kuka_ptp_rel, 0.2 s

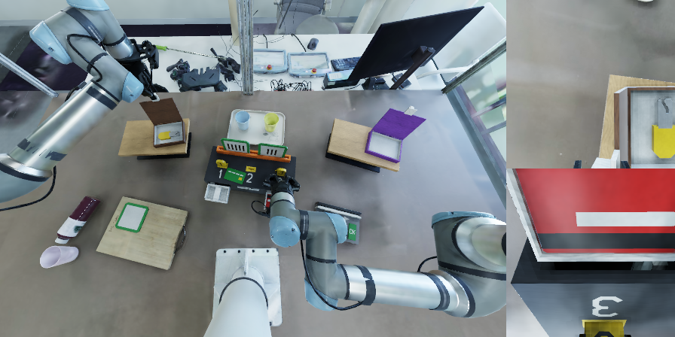R joints 10 -65 112 -95 48 -87, 414 -148 136, 73 -12 -67, 17 99 0, 37. L joints -69 -137 -71 -83 -132 51, 742 382 257, 0 0 -100, -99 -17 0, 37. Camera 192 -36 802, 35 0 -94, -1 -100 -1

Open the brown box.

R: PTP_REL {A1 -0.33, A2 0.06, A3 2.99, A4 -3.22, A5 -0.05, A6 0.64}
R: GRIP(57.7)
L: PTP_REL {A1 0.93, A2 3.44, A3 -7.81, A4 3.54, A5 0.34, A6 -1.17}
L: GRIP(37.8)
